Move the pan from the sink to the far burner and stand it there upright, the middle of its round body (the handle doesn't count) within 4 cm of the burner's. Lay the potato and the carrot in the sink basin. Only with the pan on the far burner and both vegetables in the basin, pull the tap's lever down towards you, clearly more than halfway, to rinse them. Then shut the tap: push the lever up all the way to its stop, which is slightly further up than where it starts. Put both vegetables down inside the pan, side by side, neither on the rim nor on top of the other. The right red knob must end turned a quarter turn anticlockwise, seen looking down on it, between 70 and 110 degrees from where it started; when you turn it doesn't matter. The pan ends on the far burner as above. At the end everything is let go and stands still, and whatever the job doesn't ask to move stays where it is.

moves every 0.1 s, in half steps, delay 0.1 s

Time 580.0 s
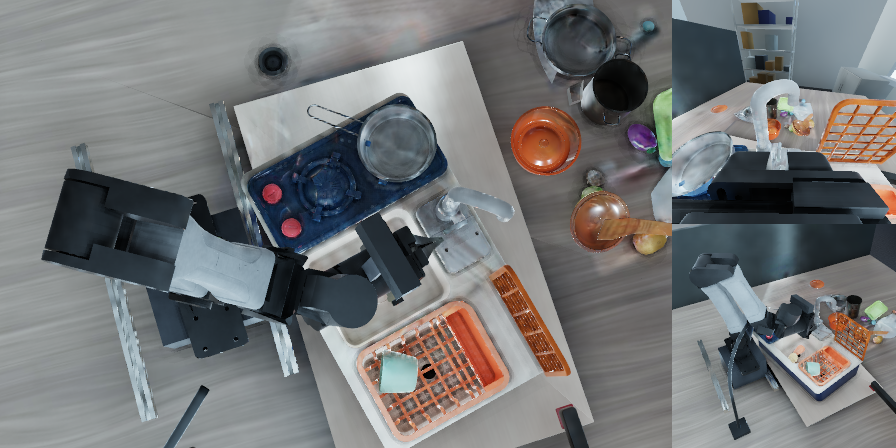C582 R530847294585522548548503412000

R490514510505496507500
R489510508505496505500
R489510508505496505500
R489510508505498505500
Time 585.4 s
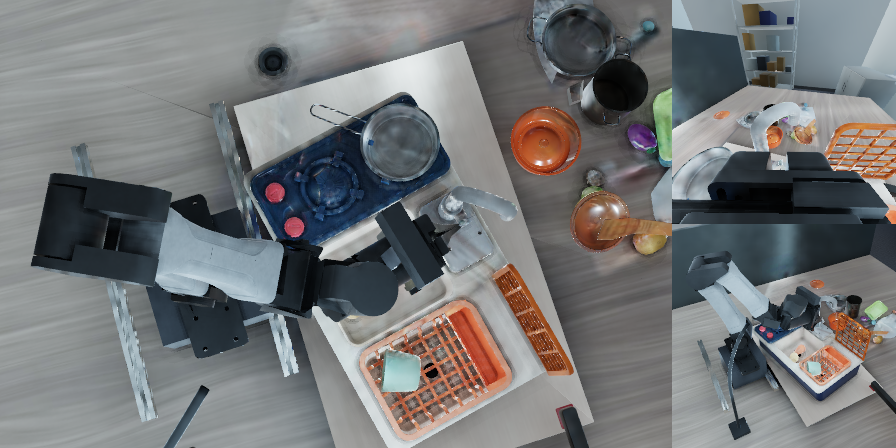C582 R534841297584524549549506413000

R509502507
R512500508
R514498510
R516494509
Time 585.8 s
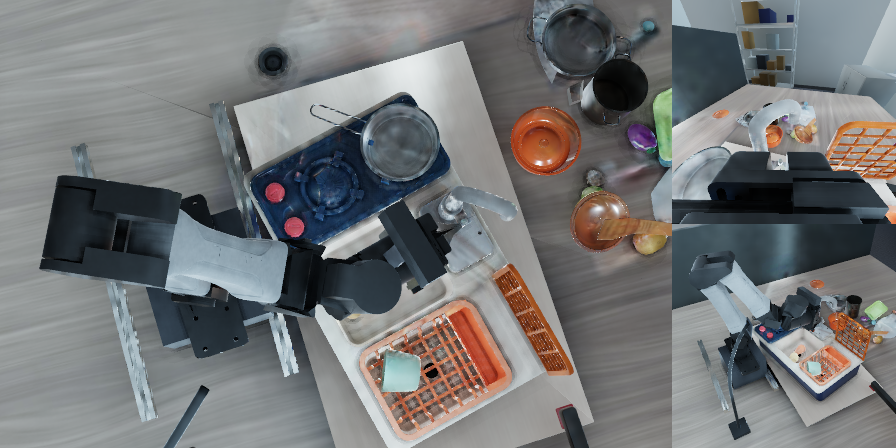C582 R535842298584525549549506413000

R515492508
R515490508
R515490508
R514490508
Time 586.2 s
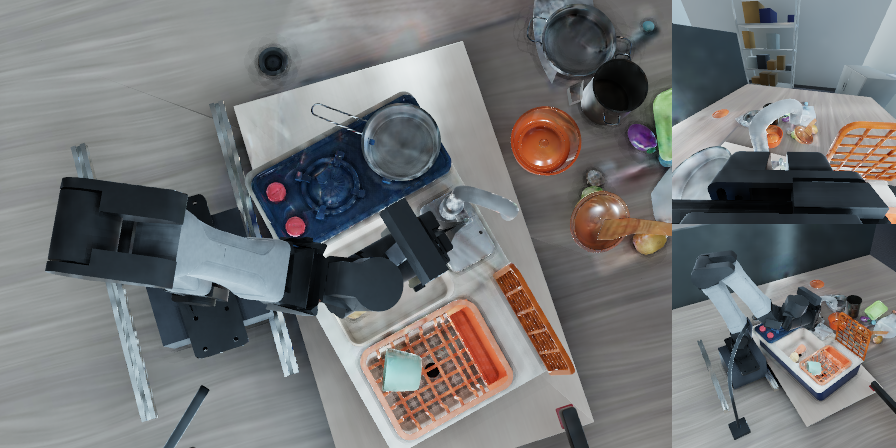C582 R535842298584525549549505413000

R514490508
R514490508
R514490508
R511490506
R511490506
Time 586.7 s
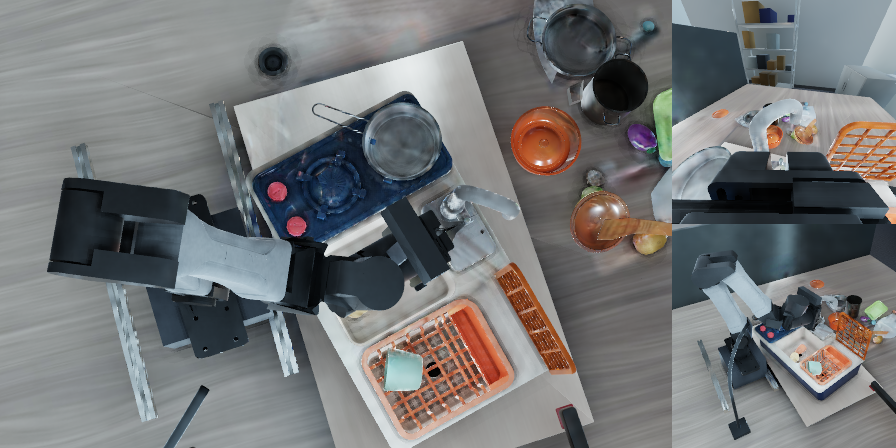C582 R536842299584525549549505413000

R511490506
R511490506
R507492505
R504494501
R502496502
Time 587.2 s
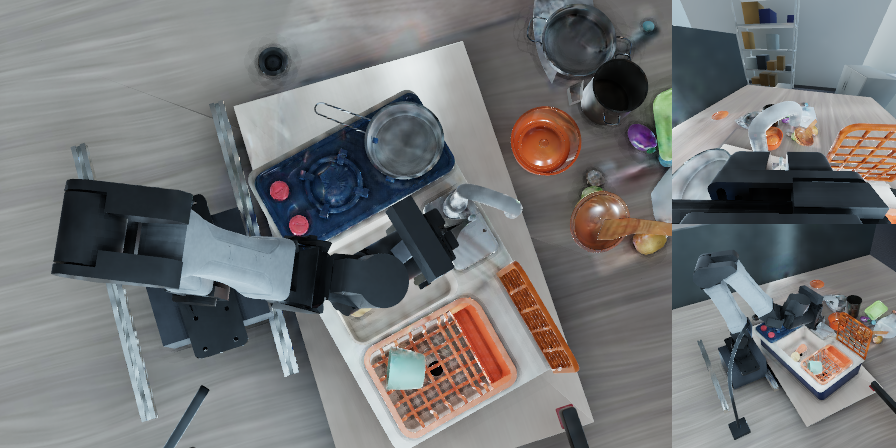C582 R537842299584524549549506413000

R502496502
R502496500
R502496500
R502496500
R502496500
R502496500
R502496500
R502496500
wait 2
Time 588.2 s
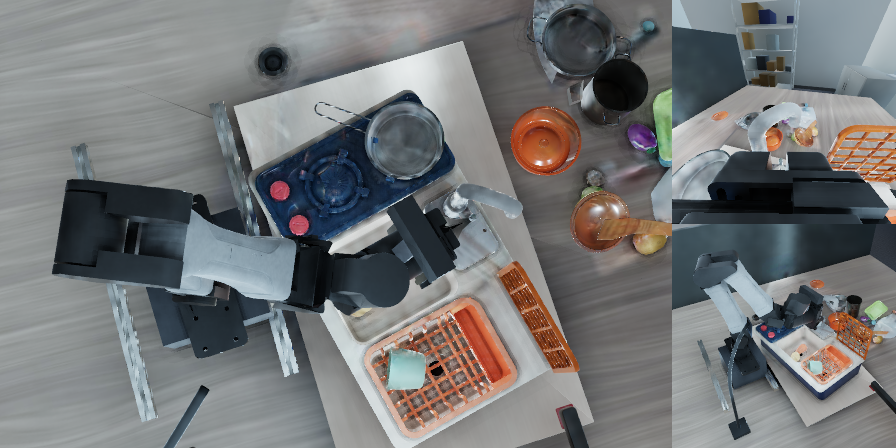C582 R537841299584524549549506413000

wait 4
R500500500
R502500502
hold
R504500501
R505500503
R507498503
R507498503
R507498503
R505498503
R505498503
R505498503
R505498503
R504500501
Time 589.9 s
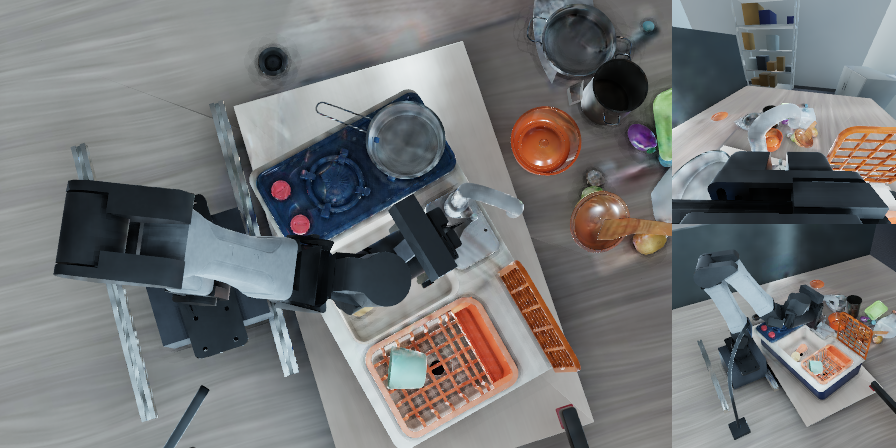C582 R538841300584524549549506413000

hold
hold
hold
hold
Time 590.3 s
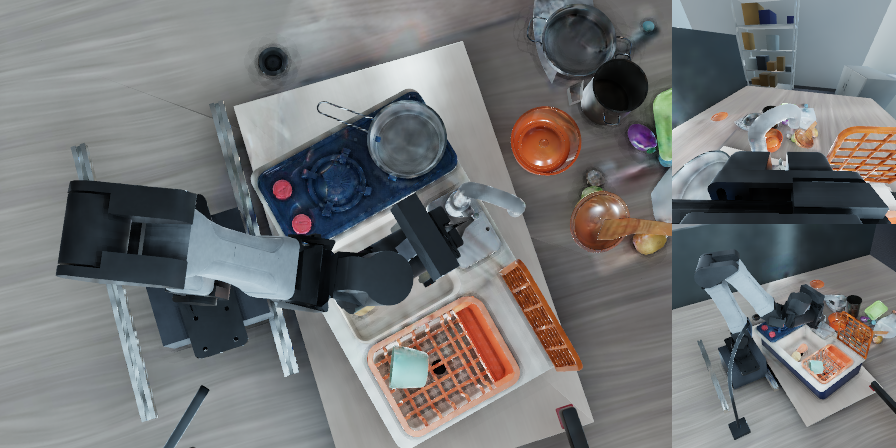C582 R538841300584524549549506413000

R495498497
R489496494
R475492484
R459486476
R446490469496500503514
R433502465493498507508
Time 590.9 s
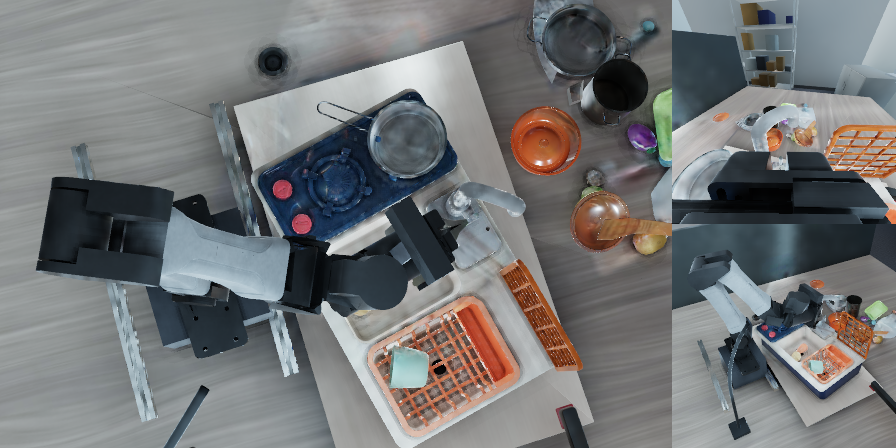C582 R534838297584525548548507412001

R434524469485494519523
R440536472478492526512
R453542472469490532530
R464538466461490531516
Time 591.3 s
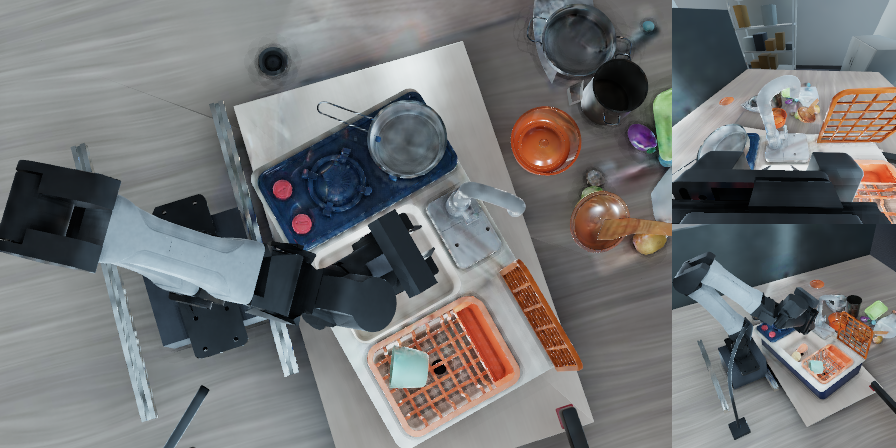C582 R522845294574546548548514413034

R464548457454492538517
R460564454451494545506
R460564456453494545505
R462560456456496542500
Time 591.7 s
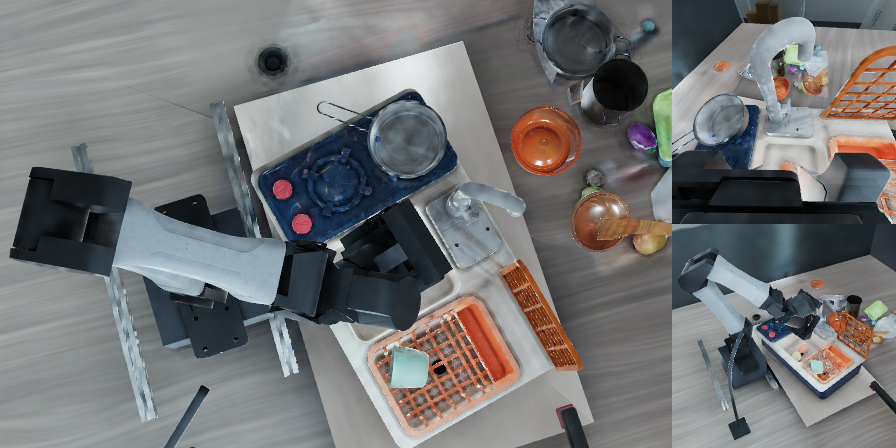C582 R516852290556572540549510413052

R471544460467498530500
R476532468473500521500
R482518477484500511500
R485510484489498508500
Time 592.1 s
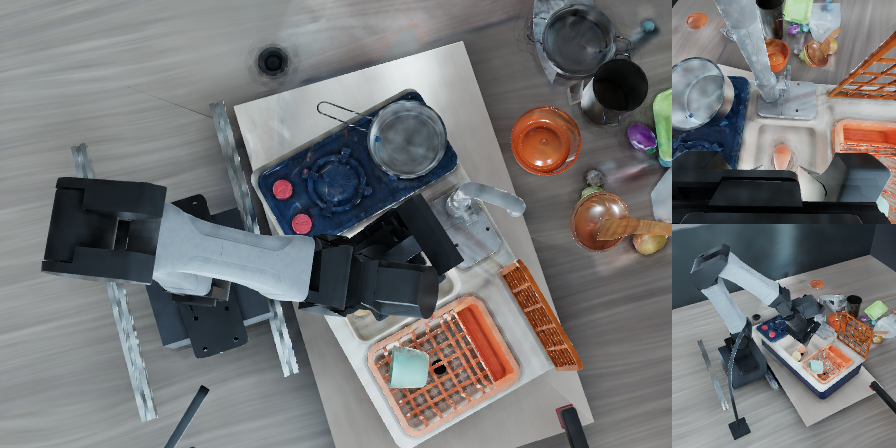C582 R513857286546584530549504413052

R488508490495498505500
R489508494
R487508494
R487506496
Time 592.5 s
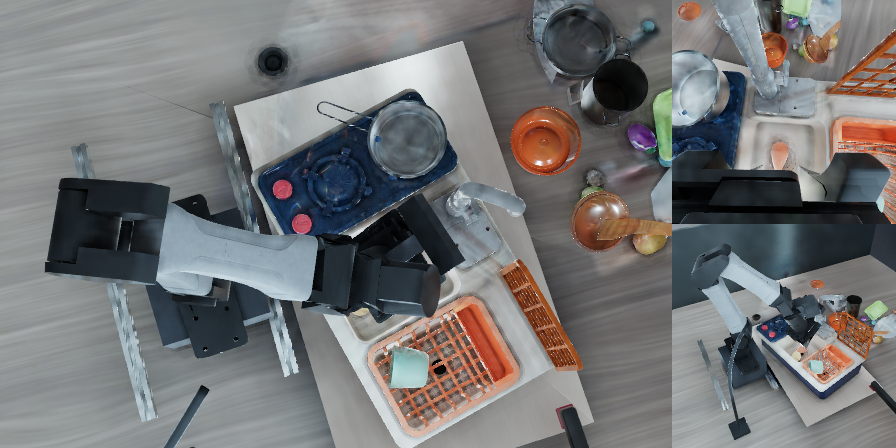C582 R513857286545584529549503413052

R487506496
R491506497
R491506497
R492504499
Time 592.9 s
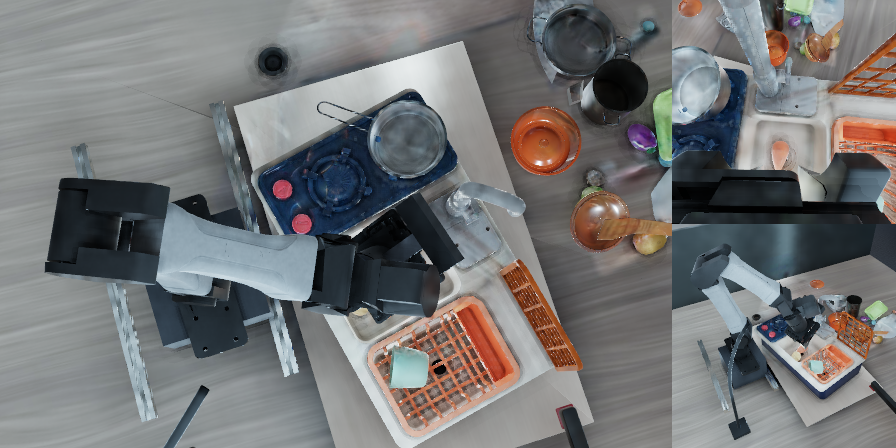C582 R512857285544585529550503414052

R492504499
R492504499
R494504501
R494504501
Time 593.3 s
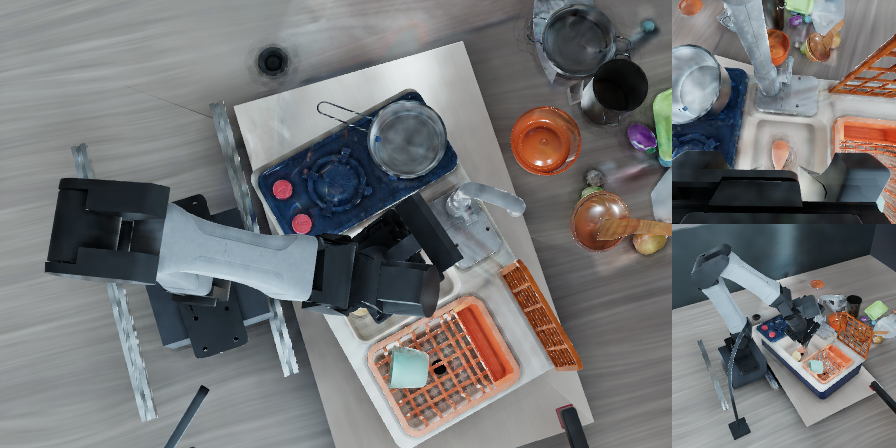C582 R512857285544585529551503414052

R494504501
R496502501
hold
hold
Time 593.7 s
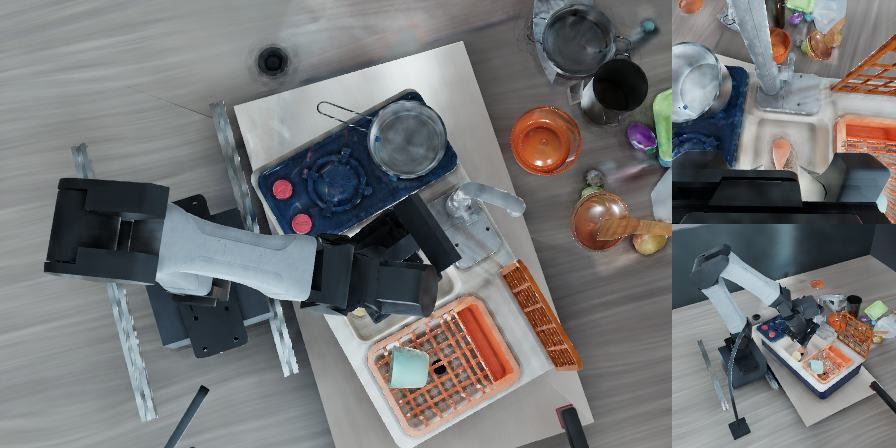C582 R511858285544585529551503414052

hold
R500494500
R500486500
R502456500
R510428498
R530396495498502490500
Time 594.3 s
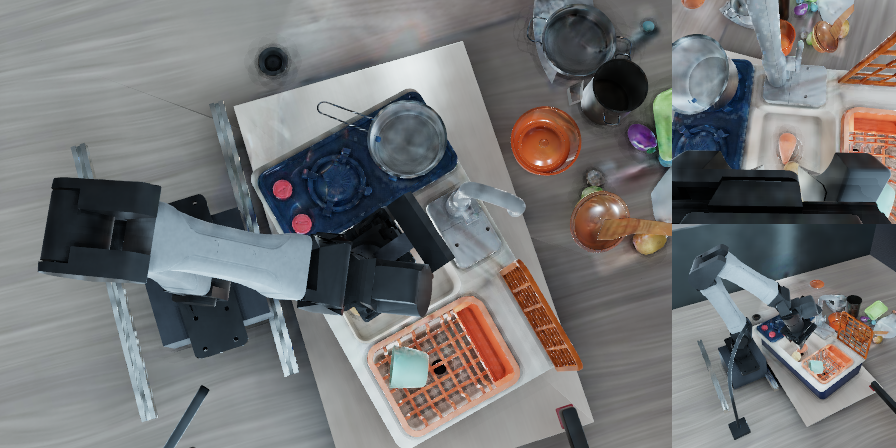C582 R506855286537588530550508414052

R543378493497502484500
R534396508498510488500
R524420524499518494500
R510454559501538506490
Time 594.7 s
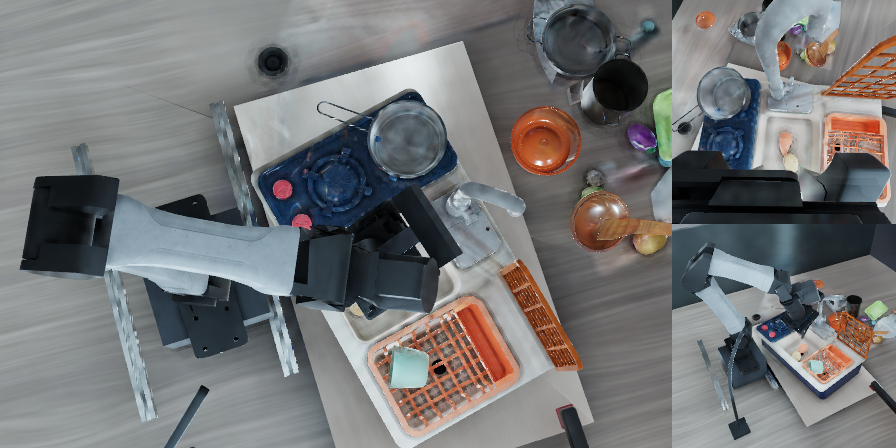C582 R509840287541587528548505412052

R503474587504556513490
R495484612506580521492
R493486627506598525494
R494488633507608527495
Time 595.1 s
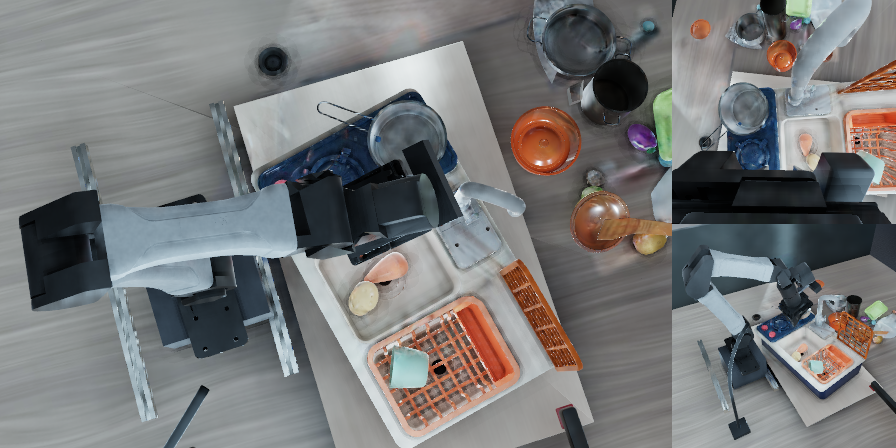C582 R505839305534592519527510404032

R496492631506614525500
R503492627508610521500
R505492627509604517500
R511490600510582510500
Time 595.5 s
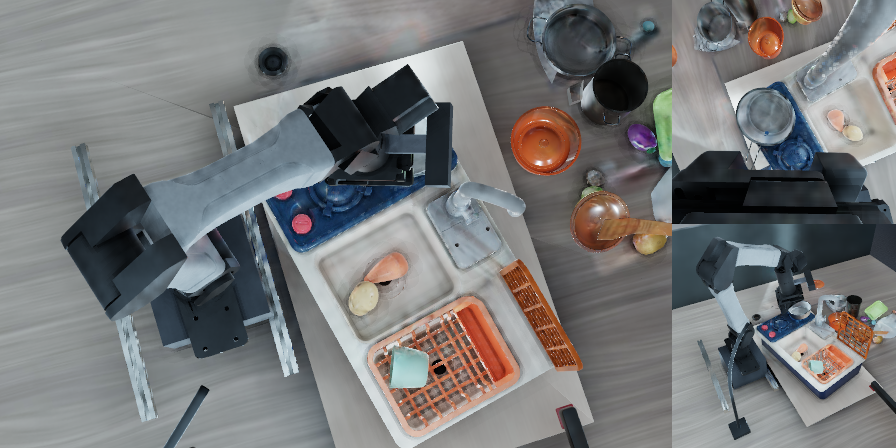C582 R501840324523597503479508403031

R513488575509560505500
R516486546506538501500
R516488532506522497500
R514488524504512497500
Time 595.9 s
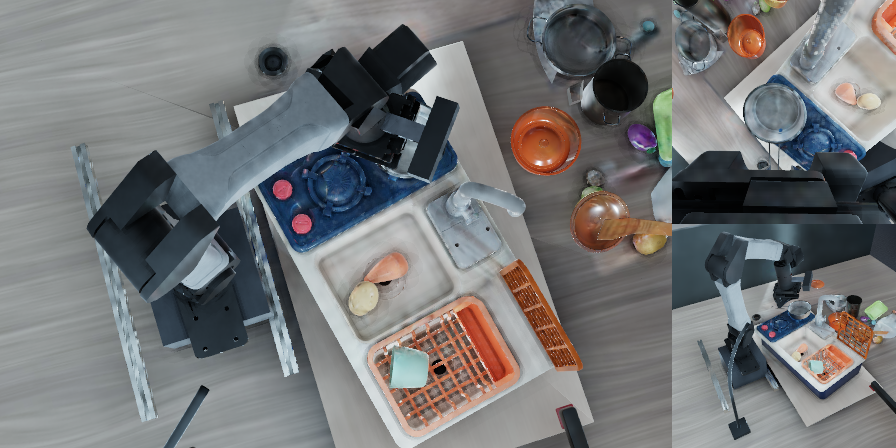C582 R501840331520598500456509411031

R514490522504504497500
R512490520
R512490520
R509492517
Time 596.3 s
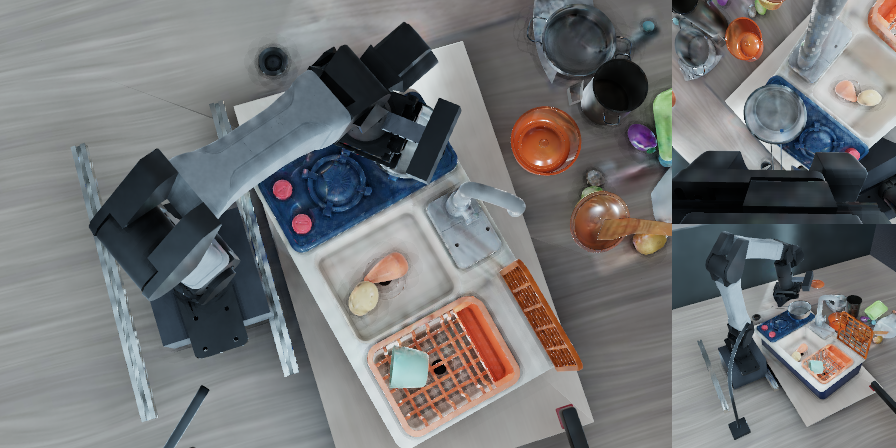C582 R502840332521598500454510412031

R506494511
R503498506
hold
hold
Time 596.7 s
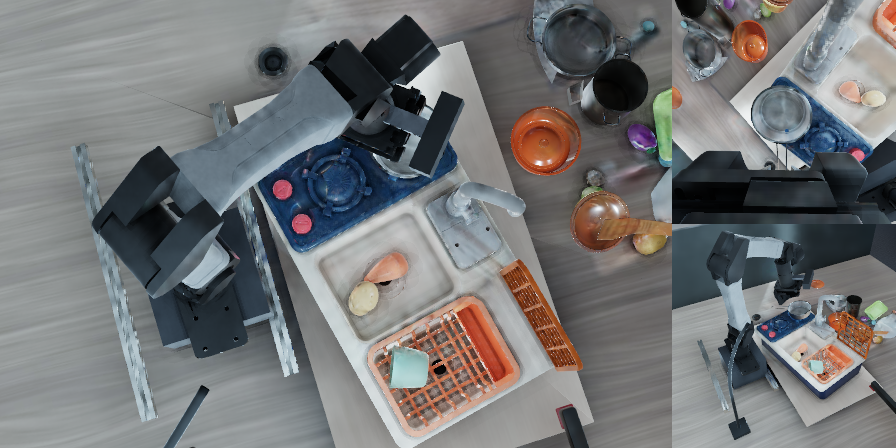C582 R503839334522598501454511412031

hold
R502506500
R504510499
R506524499502496500500
R505538495
R500550490501496504500
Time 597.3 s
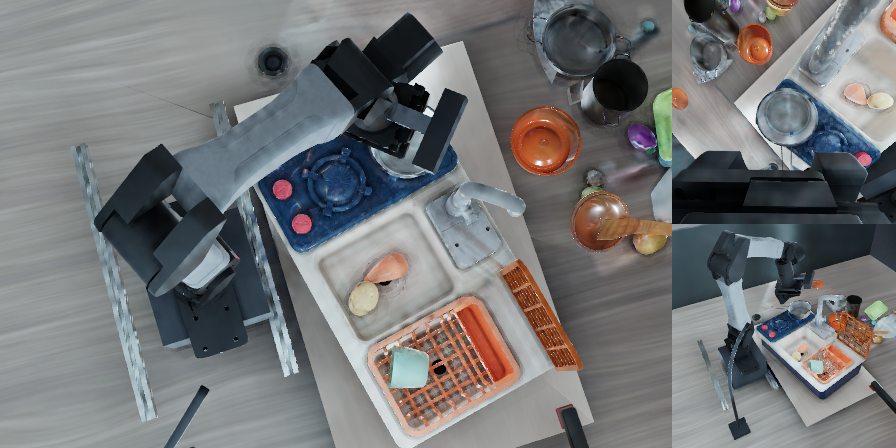C582 R505839336525597503455514412031

R488562480495494509500
R484554478496496511500
R486542478495498509500
R484530480497498509500
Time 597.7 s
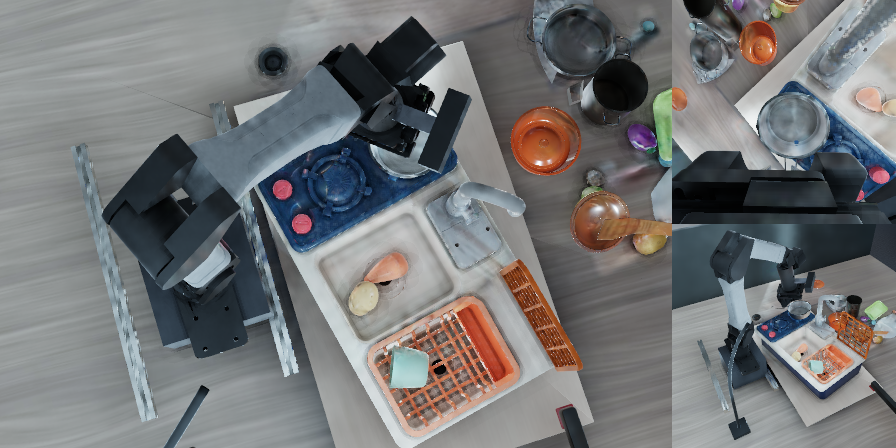C582 R507846336526597504456515411031

R484524480497498509500
R484522478497498509500
R484520480497500509500
R484520480497500509500
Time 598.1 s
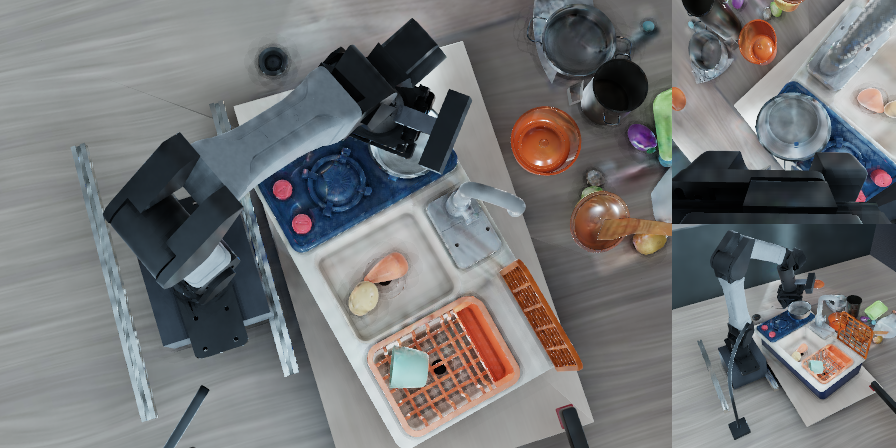C582 R507846336526597504457515411031

R484520480497500509500
R487516486497498507500
R490510491
R495504497
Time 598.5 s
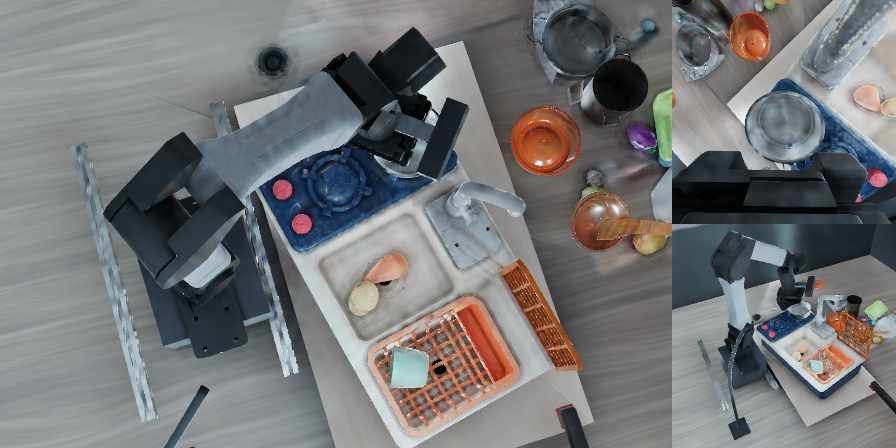C582 R505848334522597503457513411031

hold
hold
hold
R500500500500502500495
R500500500500502500495
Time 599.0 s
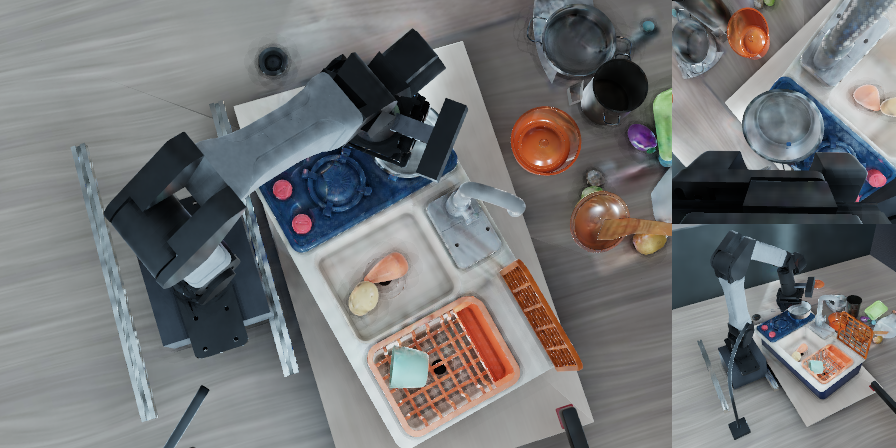C582 R505848334522598503457512411030

R500500500500502500495
hold
hold
hold
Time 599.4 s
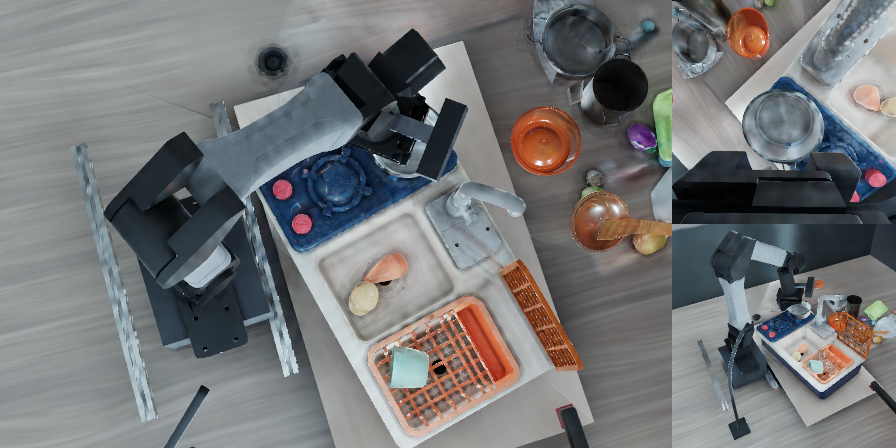C582 R505848334522598503457512411025

hold
R500500500500500500495
R500500500500500500495
R500500500500500500495
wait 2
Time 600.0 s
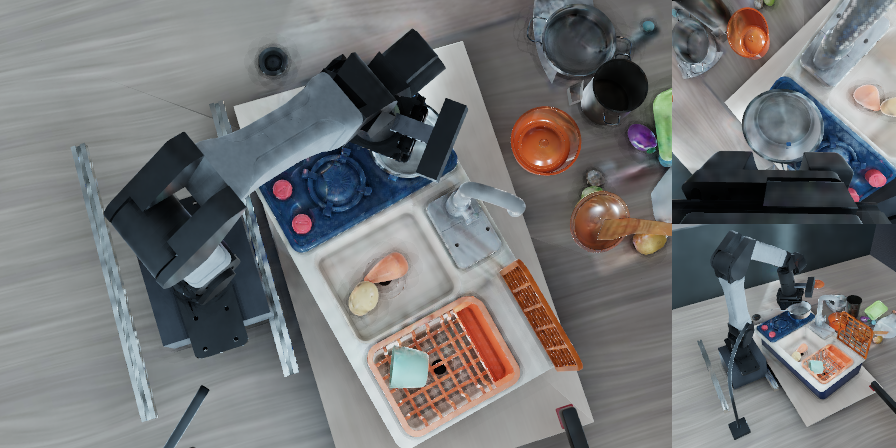C582 R505848334522598503457512411013

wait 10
R500496500
R500494500
R498488500
R498480500
R500472500
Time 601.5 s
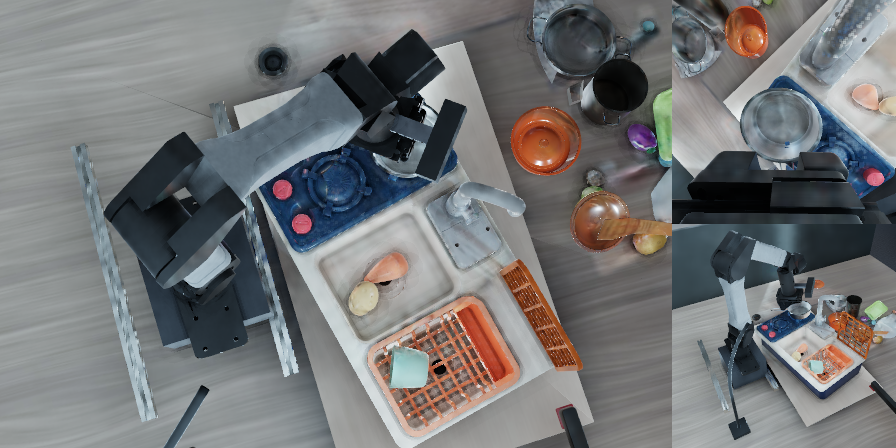C582 R504849333521598502457511410014

R503464506
R507456507505494493515
R512448508509490490515
R514448508510482488510
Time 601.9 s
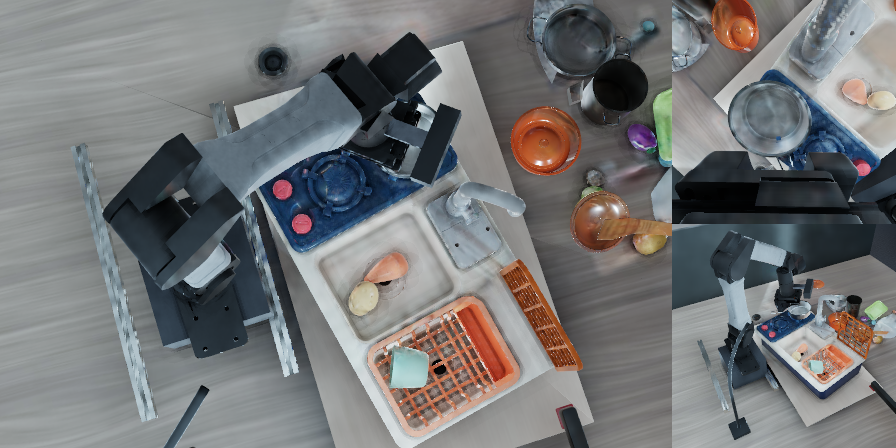C582 R501847331517599499457507410031

R511450506510476488500
R509456507509476490500
R512460508507480491500
R514464512507486491500
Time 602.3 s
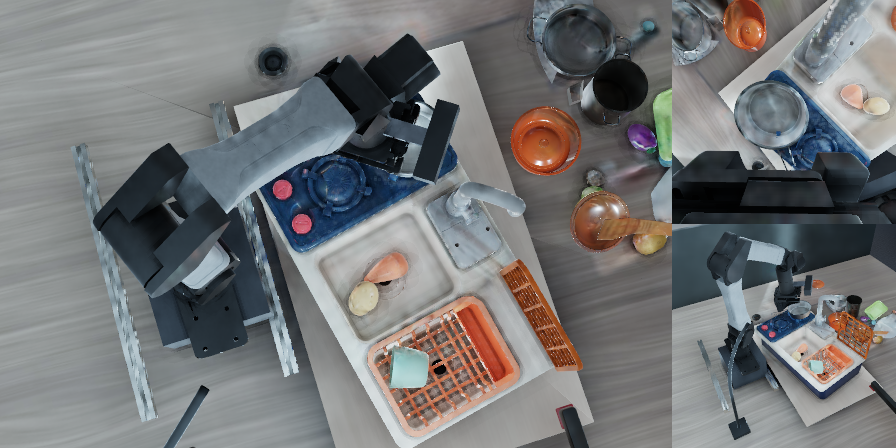C582 R500845330518598502465508407033

R514468512509490490500
R515468514509492490500
R515470514509494490500
R516470511509496490500
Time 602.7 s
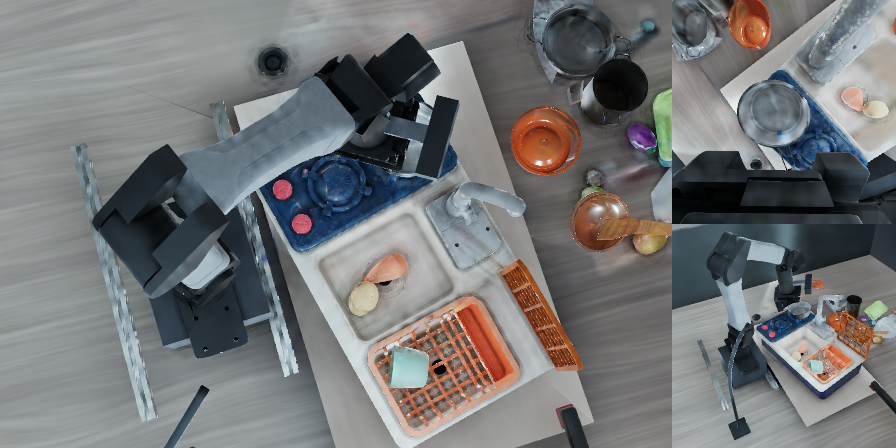C582 R500844330518598503467509406033

R514474510507496493500
R507484507503498495500
R503494504
hold
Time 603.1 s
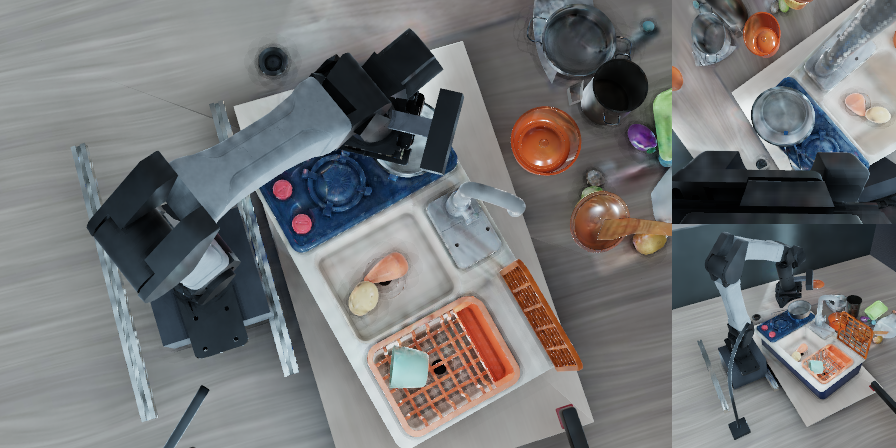C582 R502841331522597506469512406033

hold
hold
R500500498498496500513
R499502494496492501513
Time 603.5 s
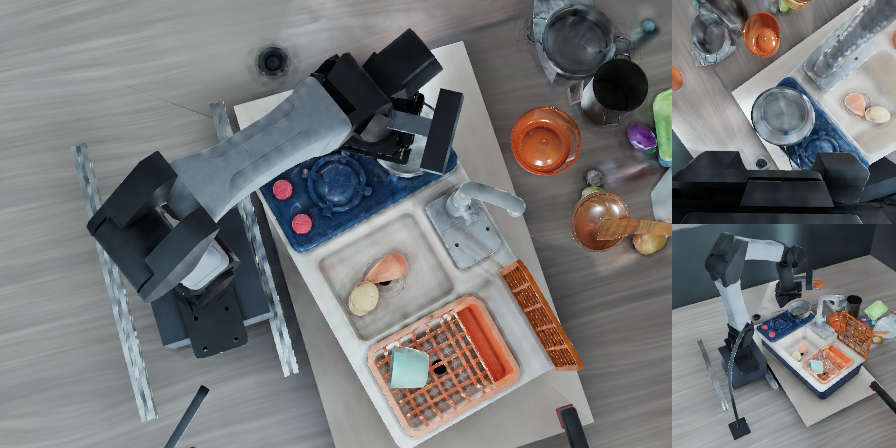C582 R502840331521597506469512406041

R498502488492480499505
R497504482489472498500
R498506478487466496500
R498506476485464496500
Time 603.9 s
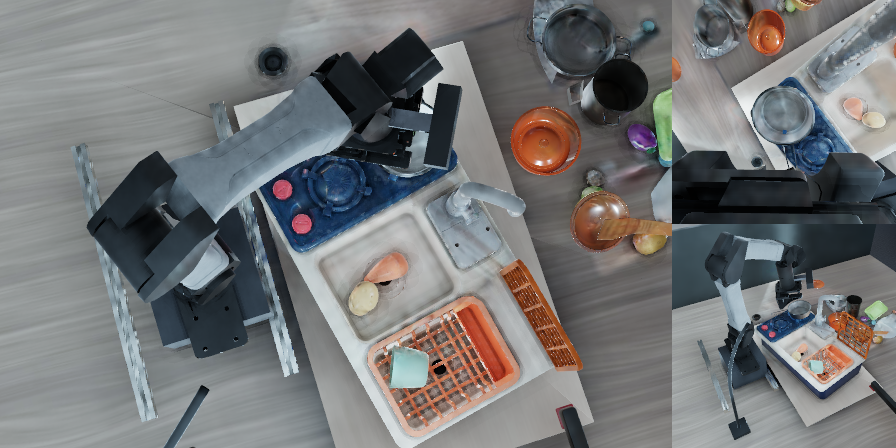C582 R502840330521598506480510403046

R498508478485470496500
R501510482487478496500
R504518487489486498500
R505524491492492499500
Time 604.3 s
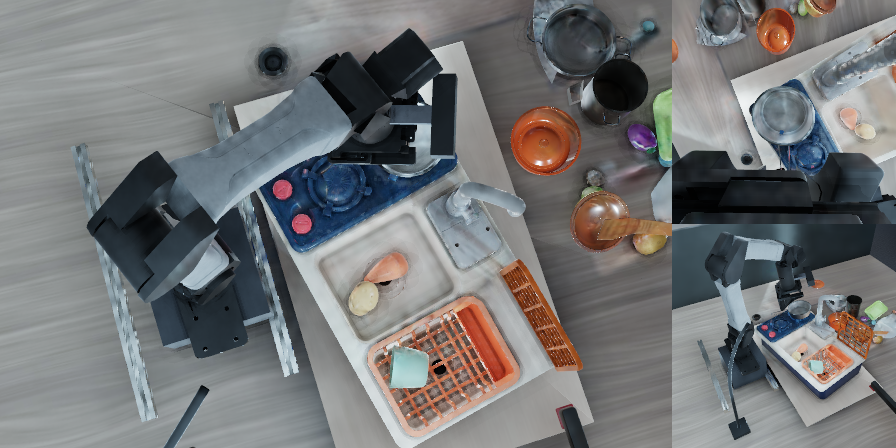C582 R501840327522598504492506401046

R505534493494496499500
R503540491492498501500
R495544485490498504500
R488550480489500508500
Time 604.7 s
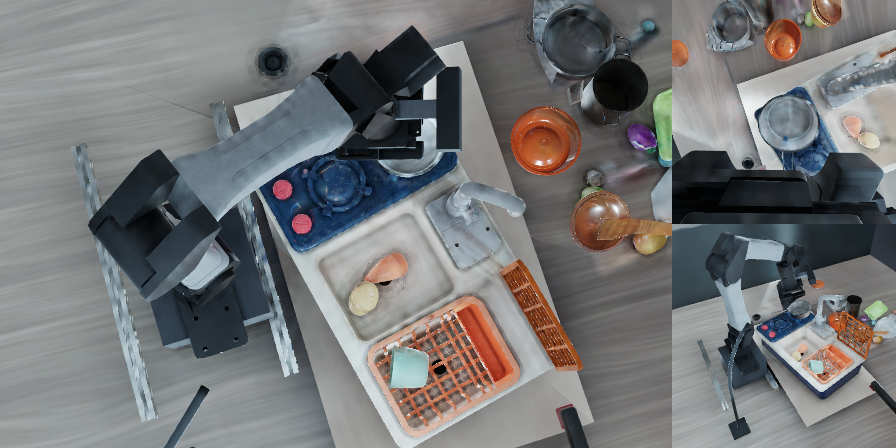C582 R504841329525597507494509401046

R486550480489500508500
R487548482489500508500
R487542482489500508500
R487540482489500506500
